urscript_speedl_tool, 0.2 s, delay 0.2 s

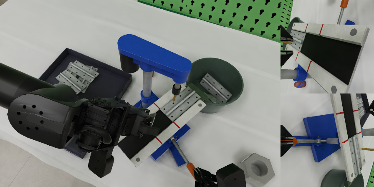R 163 653 129, -31 64 70, 92 1 39, 0. L 23 556 262, 52 74 44, -79 21 58, 16. Camera 772, 0 86 52, 100 0 0

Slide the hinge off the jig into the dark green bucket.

speedl(in_tool([0.132, -0.005, 0.039, 0.16, 0.38, -0.10]), a=5) # right
rq_move(255) # right
speedl(in_tool([0.018, 0.055, -0.065, 0.03, -0.07, -0.52]), a=5) # left
rq_move(212) # left
